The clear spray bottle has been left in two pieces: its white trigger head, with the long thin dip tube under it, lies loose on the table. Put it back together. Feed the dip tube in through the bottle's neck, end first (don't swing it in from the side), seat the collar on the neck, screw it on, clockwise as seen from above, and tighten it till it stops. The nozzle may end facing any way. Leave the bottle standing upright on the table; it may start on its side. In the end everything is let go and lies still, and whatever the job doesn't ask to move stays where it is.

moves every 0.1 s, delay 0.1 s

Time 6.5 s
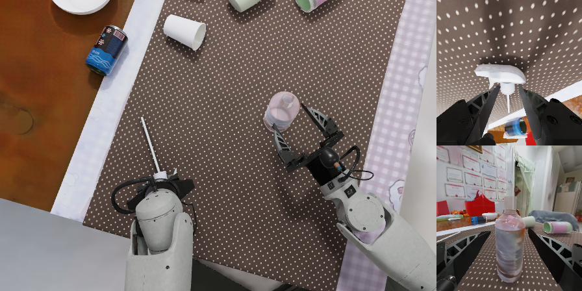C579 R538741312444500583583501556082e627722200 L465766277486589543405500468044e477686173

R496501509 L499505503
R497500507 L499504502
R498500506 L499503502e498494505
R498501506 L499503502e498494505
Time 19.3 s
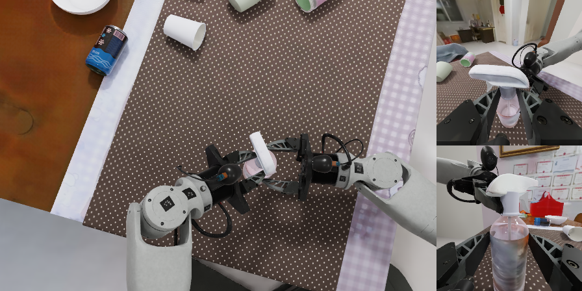C579 R520741283400499504504501600064e637718225 L525730284577546543548501412031e481689177

R499499498501483500490 L500502501500508501490
R499500498501484500490 L500501501500507500490
R498500499501486500490 L499501501499507500490
R498500499501488500490 L499502501499506501490
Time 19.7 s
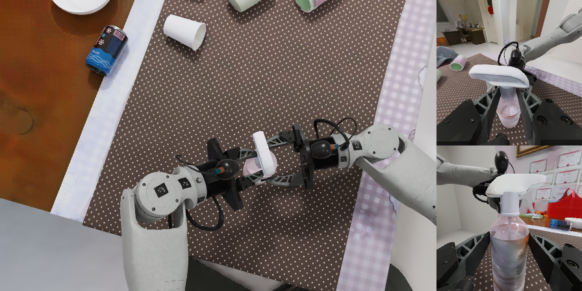C579 R520741282402499480480501598064e631714236 L525730283582546534537501407031e483687184

R499500498501489500490 L499501501500505501490
R500500500500500500490 L500500500500500500490
R500500500500500500490 L500500500500500500490
R501500497
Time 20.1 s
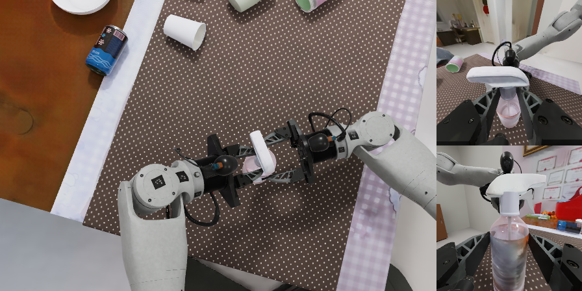C579 R520741282404499472472501596064e626712241 L525730284583546530533501406032e484686188

hold
hold
hold
R500500499501500500519 L498500499500500500514
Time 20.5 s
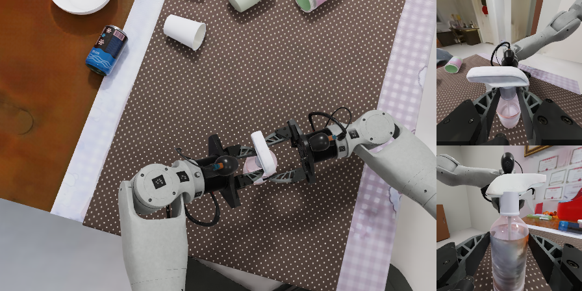C579 R520741282404499471471501596064e626712242 L525730284584546529533501405032e484686188

R501500500501500500519 L497500499500500500512
R506498501500499500514 L493499498500500500509
R509495504 L490497497
R519490509 L479493494500497500500
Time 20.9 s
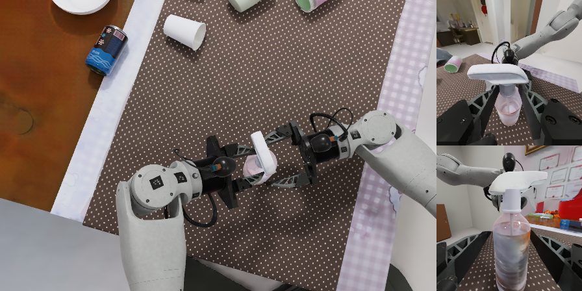C579 R522742281405500470470502595081e627711242 L524731283584546529532501405042e483686187

R528486512 L471489491500496500500e485489486
R530476513 L469478489500496500500e482485482
R528468511e534491503 L471469490501496500500
R522459508e534488504 L478459493501496500500
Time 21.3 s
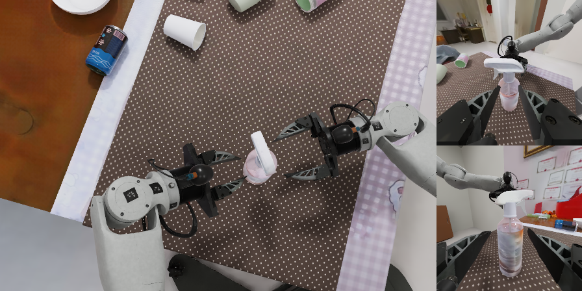C579 R533736286405499470470502595081e635710242 L512725279582547533538500407042e479682182

R517458504 L484456494501495500500
R507472501 L494470497
R502488502 L499490499
R498496500 L503498500
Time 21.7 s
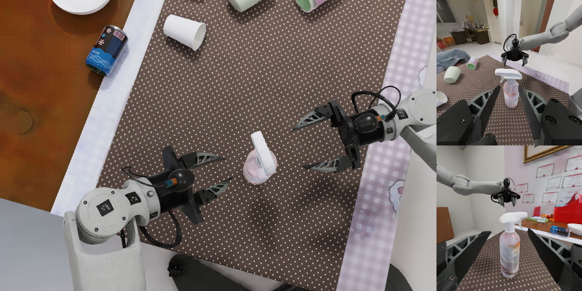C579 R539725287405500470470502595081e645706243 L505713277580547539543501410042e474678176

R498496500 L504498500
R498496501 L504498500
R498495501 L504498500
R498495501 L504498500
R499496501 L504498500
R499496501 L502498500
R498495501
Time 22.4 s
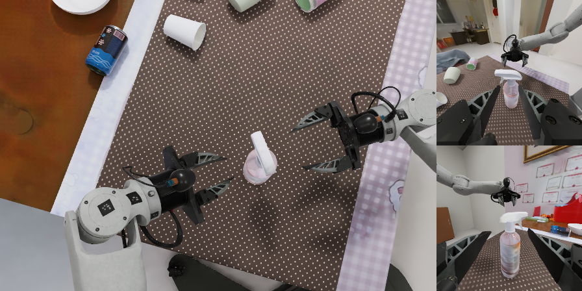C579 R539725287405500470470502595081e645707243 L506713277580546538543501410042e474678176

R498495501
R499496501
R499496501
R498495501
